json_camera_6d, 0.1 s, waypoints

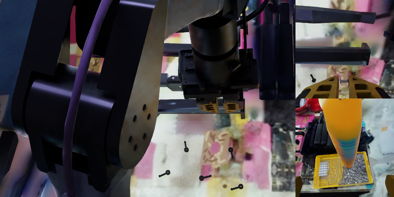R 322 -23 442, 20 -37 91, 98 1 -21, 93. L 104 8 789, 17 57 80, 98 -4 -18, 7. Camera 714, -18 -56 -81
{"right": {"position": [0.322, -0.023, 0.442], "rotation": [-0.069, -0.929, -0.363, 0.978, 0.008, -0.207], "gripper": 0.093}, "left": {"position": [0.104, 0.008, 0.789], "rotation": [0.073, -0.819, 0.568, 0.982, -0.039, -0.183], "gripper": 0.007}}

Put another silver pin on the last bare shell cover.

{"right": {"position": [0.322, -0.023, 0.442], "rotation": [-0.070, -0.929, -0.363, 0.978, 0.007, -0.207], "gripper": 0.093}, "left": {"position": [0.111, -0.002, 0.782], "rotation": [0.085, -0.825, 0.559, 0.981, -0.029, -0.192], "gripper": 0.002}}
